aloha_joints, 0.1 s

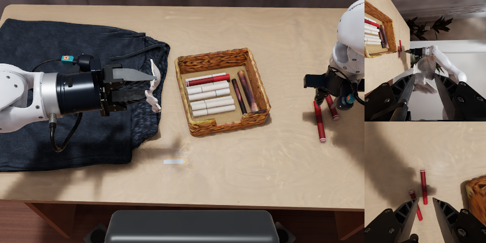R joints 21 -65 -79 -70 -18 -43 7, 479 -314 76, 2 1 -100, 11 99 1, 27. L joints 13 -22 14 -98 -144 43 -31, 392 65 274, 14 -99 -8, 1 -8 100, 38. Camera 8 3 851, 48 1 -88, 0 -100 -1
[0.236, -0.388, 0.240, -1.719, -2.521, 0.746, -0.538, 0.46, 0.368, -1.137, -1.374, -1.214, -0.308, -0.757, 0.116, 0.33]

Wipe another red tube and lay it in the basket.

[0.236, -0.388, 0.240, -1.719, -2.521, 0.746, -0.538, 0.00, 0.343, -1.135, -1.369, -1.199, -0.398, -0.762, 0.058, 0.34]
